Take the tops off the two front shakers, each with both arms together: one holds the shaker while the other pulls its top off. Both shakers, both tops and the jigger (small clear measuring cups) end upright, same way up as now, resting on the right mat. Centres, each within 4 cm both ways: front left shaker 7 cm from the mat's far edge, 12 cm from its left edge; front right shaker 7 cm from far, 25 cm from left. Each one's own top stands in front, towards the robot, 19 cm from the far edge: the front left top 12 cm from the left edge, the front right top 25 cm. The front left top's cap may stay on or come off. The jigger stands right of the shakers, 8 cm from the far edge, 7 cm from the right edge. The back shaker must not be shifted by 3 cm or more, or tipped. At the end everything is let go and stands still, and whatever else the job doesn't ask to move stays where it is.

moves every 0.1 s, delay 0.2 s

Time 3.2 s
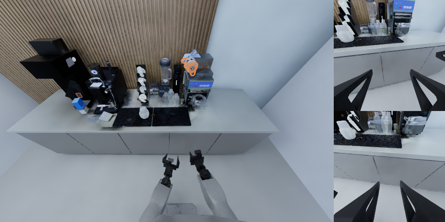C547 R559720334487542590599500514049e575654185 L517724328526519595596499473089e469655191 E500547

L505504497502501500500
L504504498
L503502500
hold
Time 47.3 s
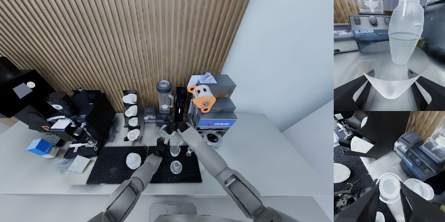C546 R495685374438565544558500582043e579646254 L498730375533518593594499467079e454649245 E500547

R495488487 L484493467500496500500
R496498488 L489502473
R497505487 L490506471499498501500
R497506485 L488501471500497501500
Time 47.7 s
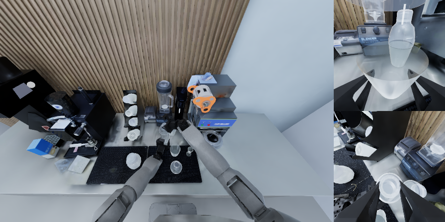C546 R493677373437563545557500582043e580646253 L496725368530516594595498470079e446651236 E500547

R497504487 L494495476
R495503486 L490501472500497500500
R496503486 L487503469500495500500
R496502487 L490502471500497500500
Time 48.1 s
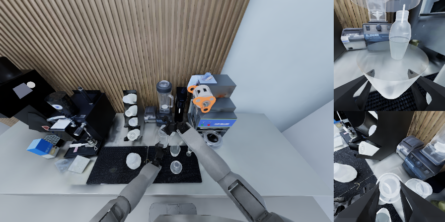C546 R492678367437564544557500582043e580648249 L492725357525517595597499474079e440652225 E500547

R497504488 L493505475499498500500
R498504490 L493503480e497501480
R498503491 L494501485501498500500e499501484
R498503493 L495501487
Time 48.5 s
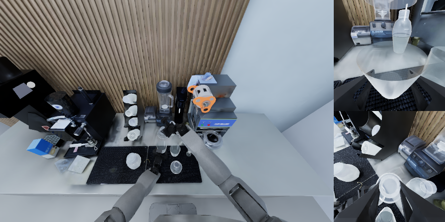C546 R491677364437564544557501582043e581649246 L489727347522518596598499478079e437652217 E500547

R498503494 L498502488
R499503495 L499500493
R499503497 L498503495
R499503498 L499506496500499500500
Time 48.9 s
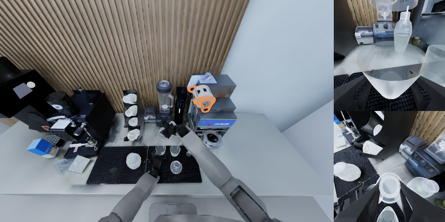C546 R490677362436563544557501582043e581649245 L487727343520517596598499480079e436652213 E500547

R500503498 L499507497
R500503498 L499508496
R500503498 L501505497
R499503499 L502503499
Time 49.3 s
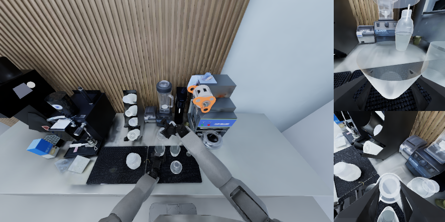C546 R490677362436564544557501582043e581649245 L486729342519517597598499481079e436652213 E500547

R500501500
R500501500 L502500499
L502501499
L502501499
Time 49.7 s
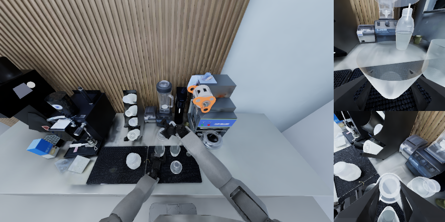C546 R490678361437564544557501582043e581649244 L486730342519517597598499481079e437653213 E500547

hold
hold
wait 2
L500500500500500500514
L500500500500500500512
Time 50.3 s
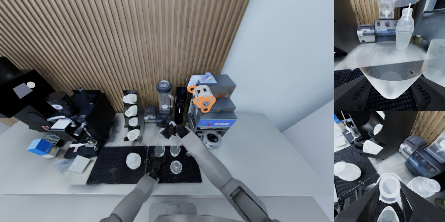C546 R490678361437564544558501582043e581649244 L486730342518517597598499481079e437653213 E500547

L500500500500500500509
hold
hold
hold
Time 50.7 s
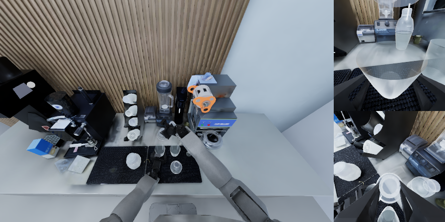C546 R490678361437564544558501582043e581650244 L486730341519517597598499481089e437653212 E500547

L497500489
L495500478
L493502466
L489505460
L491505471
L492496474498500501500
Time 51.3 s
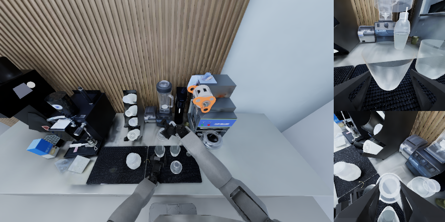C546 R490678361437564544558501582043e581650244 L485729332519517597598498481090e433651205 E500547

L489485475497500501500
L491484480498501501500
R499501493 L484483486495501502500
R498502486500498500500 L483475493492501502500
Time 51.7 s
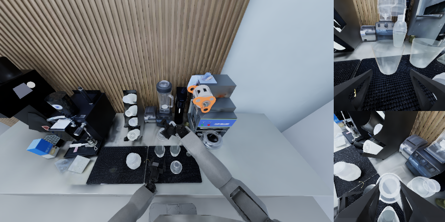C546 R490678361437564544558501582043e581650244 L484725323520518596598498480090e427649198 E500547

R497504481 L484462497493501501500e468483483
R500503487 L487475499496501502500e481489488
R499503481500498500500 L485479498495501502500
R497504473500496500500 L482480494491501502500
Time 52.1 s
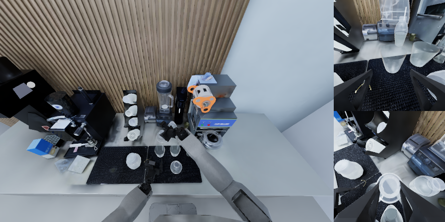C546 R489679356436564543556501583043e582650241 L478715321521528594598499479090e416643192 E500547

R496505467500496500500 L479469497492502501500
R498507475 L480478502496501502500
R497506475500497500500 L478482503496501502500
R496505470500496500500 L476483502493501502500
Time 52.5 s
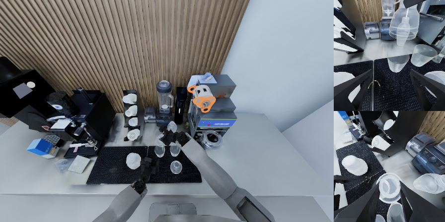C546 R488682345435564540553501585043e586652234 L470705320521538590597500477090e405637189 E500547

R496504465500495500500 L473477502492502502500
R498505475500497500500 L475483504496501502500
R498506474500497500500 L477487503496501502500
R497505470500496501500 L477488502494501502500
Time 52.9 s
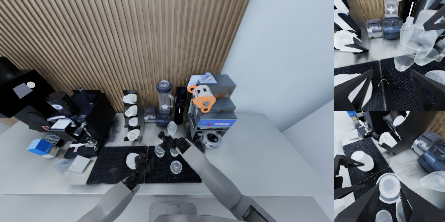C546 R487684334433565536548501587043e589652228 L461698322521547586597500476090e396630190 E500547

R495503464501495501500 L475484502494502502500e481483500
R498505476 L478488505497501502500e488489500
R498509475499498500500 L486494502
R497511473500497500500 L493498497496501500500
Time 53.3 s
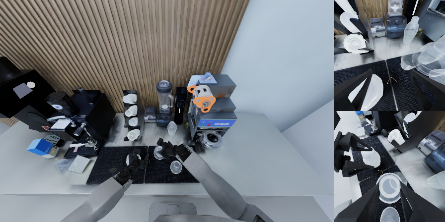C546 R485685324431564534544501590043e592653222 L453693323522552583597500475090e390626191 E500547

R495510469501496501500 L490495499496501501500
R496523472500497500500 L490494502
R500533481500498500500 L494496502
R501531489
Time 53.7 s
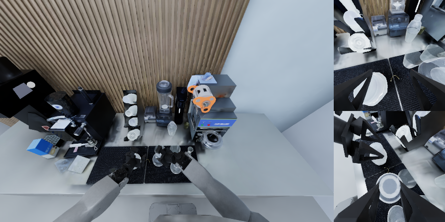C546 R483690312430564531541500591043e594653216 L449691323521555580597500474090e387623191 E500547

R501532495
R500531500
R500530501
R498524500
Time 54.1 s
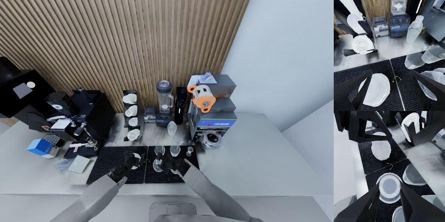C546 R485704309430564531540500592043e594653212 L449691323521555581597500474090e387622191 E500547

R497518501
R498513502
R498511502
R498509502
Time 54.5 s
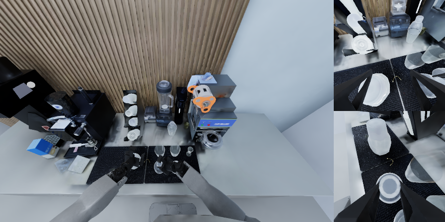C546 R485713309430565530540501592043e592653212 L449691323521555580597500474090e387622191 E500547

R498504502
R498503502
R499504502
R498505502
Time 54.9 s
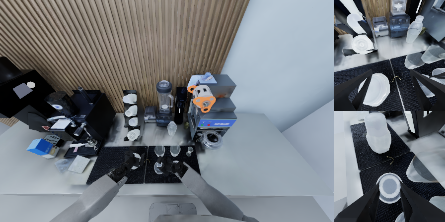C546 R484716309430565530540501592043e591654213 L449691323521555580597500474090e387622191 E500547

R498506502
R498504502
R498501502
R498499502
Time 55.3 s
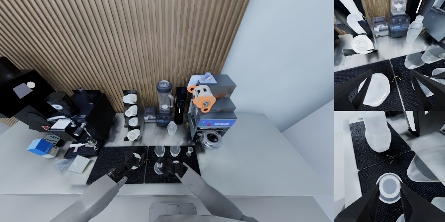C546 R484719309430565530540501592043e591654213 L449691323521555580597500474090e387622191 E500547

R498499502
R499499502
R499499502
hold
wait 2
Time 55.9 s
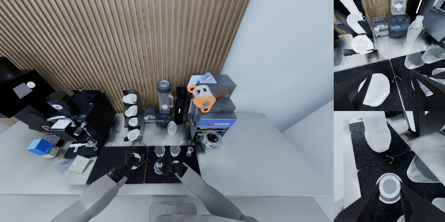C546 R484719309430564530540500592043e590654213 L449691323521555580597500474090e387622191 E500547

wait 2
R499500500500500500537
R500500500500500500537
R500500500499500500525
R500500499499500500506
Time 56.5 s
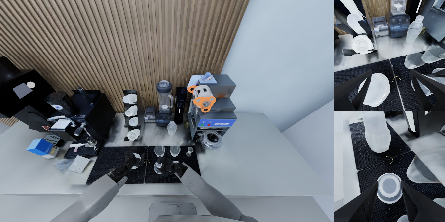C546 R484719310429564531540500592074e590654213 L449691323521555580597500474090e387622191 E500547

hold
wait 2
R502492499
R503482499
R504469498
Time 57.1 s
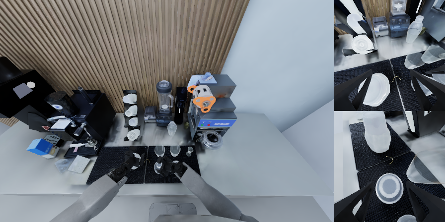C546 R484718310430564530540500592079e591654213 L449691323521555580597500474090e387622191 E500547

R509464498
R515461498
R518461500
R526463505
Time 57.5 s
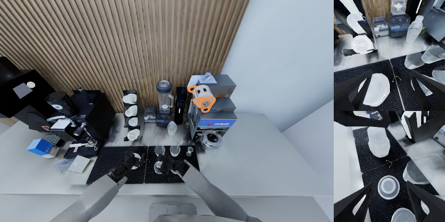C546 R485705310430564531540500592079e595653213 L449691323521555580597500474090e387622191 E500547

R531465508
R533471510
R531476510
R522483506
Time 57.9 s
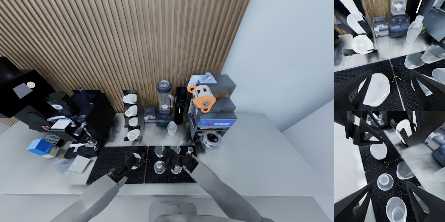C546 R495690313429564531540500592079e603650213 L449691323521555580597500474090e387622191 E500547

R516488504
R508494502
R502498500
hold
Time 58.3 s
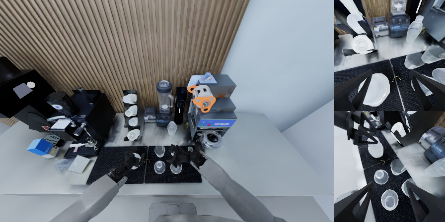C546 R504684315430564531540500592079e610648213 L449691323521555580597500474090e387622191 E500547

hold
hold
hold
hold
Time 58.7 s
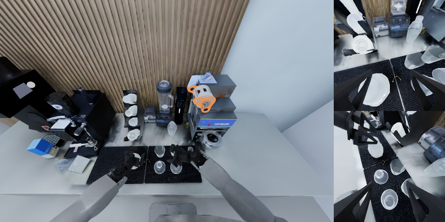C546 R505684316430564531540500592079e611648214 L449691323521555580597500474090e387622191 E500547

hold
hold
hold
hold
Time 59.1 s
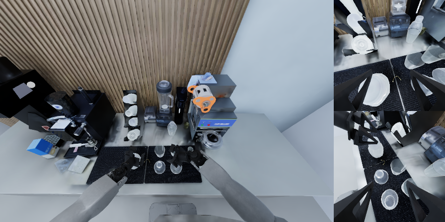C546 R504684315430564531540500592079e611648214 L449691323521555580597500474090e387622191 E500547

hold
hold
hold
hold
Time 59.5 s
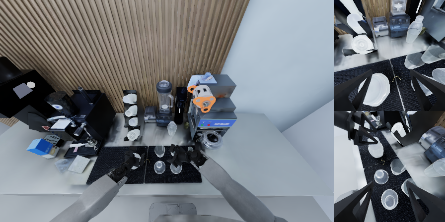C546 R504684315430564531540500592079e611648214 L449691323521555580597500474090e387622191 E500547

done
